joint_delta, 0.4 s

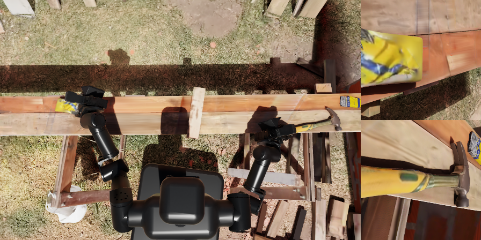R joints 5 -14 -26 -110 -51 36 -75, 380 -589 21, 18 -81 -56, -98 -22 0, 41. L joints -29 14 19 -85 55 41 90, 512 547 71, 11 70 -70, 99 -15 0, 105. Camera 149 5 1471, 20 0 -98, 0 -100 0

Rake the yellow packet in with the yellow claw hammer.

R497493491505493506504459 L500500500500500500500499
